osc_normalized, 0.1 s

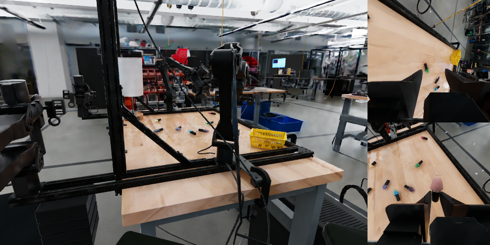R 174 -184 156, 20 64 -74, 92 -38 -8, 16. L 200 178 151, 28 -68 -68, 14 -68 72, 45. Camera -321 -1032 351, 27 92 -27, 96 -28 0

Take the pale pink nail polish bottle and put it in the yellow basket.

[0.041, -0.092, -0.014, -0.116, 0.061, -0.051, 1.00, 0.044, 0.079, -0.030, 0.045, 0.168, 0.210, -0.15]
